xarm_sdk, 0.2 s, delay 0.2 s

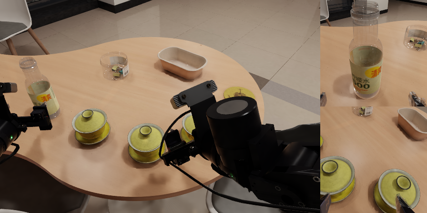R 339 -73 154, 84 32 -44, 40 -91 10, 68. L 446 315 125, 97 2 -22, 2 -100 0, 88. Camera 9 -11 510, 74 -1 -67, -3 -100 -2
right.set_servo_cartesian([339.1, -72.8, 154.5, 166.8, -62.9, 35.4])
right.set_gripper_position(661)
left.set_servo_cartesian([446.5, 315.0, 124.6, -179.6, -77.2, 1.0])
left.set_gripper_position(850)

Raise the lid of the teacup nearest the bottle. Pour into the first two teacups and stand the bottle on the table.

right.set_servo_cartesian([380.2, 43.2, 150.2, 175.0, -54.3, 41.4])
right.set_gripper_position(526)
left.set_servo_cartesian([462.9, 318.7, 122.5, -181.5, -77.0, 3.5])
